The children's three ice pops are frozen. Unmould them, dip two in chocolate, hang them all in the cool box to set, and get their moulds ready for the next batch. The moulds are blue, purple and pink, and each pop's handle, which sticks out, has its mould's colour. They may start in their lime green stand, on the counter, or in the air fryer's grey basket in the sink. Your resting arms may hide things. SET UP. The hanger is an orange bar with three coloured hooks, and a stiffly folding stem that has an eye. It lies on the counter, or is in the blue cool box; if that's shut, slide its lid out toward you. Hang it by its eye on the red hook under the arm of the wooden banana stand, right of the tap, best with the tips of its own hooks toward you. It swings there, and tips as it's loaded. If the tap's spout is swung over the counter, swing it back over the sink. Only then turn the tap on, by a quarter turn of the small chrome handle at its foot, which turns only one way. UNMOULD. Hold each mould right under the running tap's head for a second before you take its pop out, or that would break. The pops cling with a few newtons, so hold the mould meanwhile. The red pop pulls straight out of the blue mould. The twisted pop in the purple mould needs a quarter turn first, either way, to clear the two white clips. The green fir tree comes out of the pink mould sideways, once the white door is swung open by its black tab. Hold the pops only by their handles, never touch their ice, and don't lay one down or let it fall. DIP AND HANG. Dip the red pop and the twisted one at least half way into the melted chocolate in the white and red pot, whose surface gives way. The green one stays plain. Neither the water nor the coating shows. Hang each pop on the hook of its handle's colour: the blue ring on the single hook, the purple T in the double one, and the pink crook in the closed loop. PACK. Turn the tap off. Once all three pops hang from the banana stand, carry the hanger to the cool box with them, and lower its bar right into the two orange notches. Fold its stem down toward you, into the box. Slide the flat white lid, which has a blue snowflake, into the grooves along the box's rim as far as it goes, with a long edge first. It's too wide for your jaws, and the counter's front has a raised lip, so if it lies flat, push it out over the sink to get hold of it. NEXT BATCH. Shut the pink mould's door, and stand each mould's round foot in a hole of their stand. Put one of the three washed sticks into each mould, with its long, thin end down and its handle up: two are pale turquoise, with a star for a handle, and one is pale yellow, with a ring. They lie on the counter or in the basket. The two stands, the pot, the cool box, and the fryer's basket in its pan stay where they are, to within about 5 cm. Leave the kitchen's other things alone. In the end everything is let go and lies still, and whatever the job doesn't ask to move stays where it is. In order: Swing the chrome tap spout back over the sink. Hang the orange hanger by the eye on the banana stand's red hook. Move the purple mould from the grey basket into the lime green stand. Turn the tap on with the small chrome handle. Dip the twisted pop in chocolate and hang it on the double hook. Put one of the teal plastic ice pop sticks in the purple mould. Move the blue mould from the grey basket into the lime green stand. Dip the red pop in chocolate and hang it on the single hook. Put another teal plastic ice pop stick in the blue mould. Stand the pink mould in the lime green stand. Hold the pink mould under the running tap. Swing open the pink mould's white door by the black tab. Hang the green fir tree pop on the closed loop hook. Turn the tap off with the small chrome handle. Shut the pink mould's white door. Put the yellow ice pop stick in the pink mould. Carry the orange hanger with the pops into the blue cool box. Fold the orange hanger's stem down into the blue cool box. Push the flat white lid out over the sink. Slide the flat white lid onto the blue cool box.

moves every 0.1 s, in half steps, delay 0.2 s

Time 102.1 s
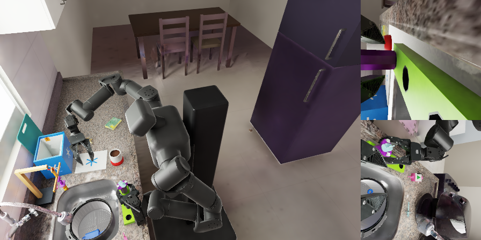C543 R378731417548542423415500447044e406687529 L419776408450548572418500443055e536742361

L515488475
L515488475
L515486475498500502500e514492516
L515486475e514492520
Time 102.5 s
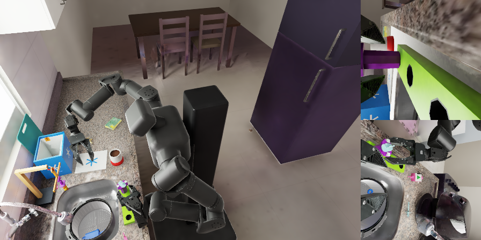C543 R378731417548542423415500447044e406687529 L422773404450548572418500443055e539739360

L508492485
L500496482490504499500
L496496477482510500500
L482496476476516503500
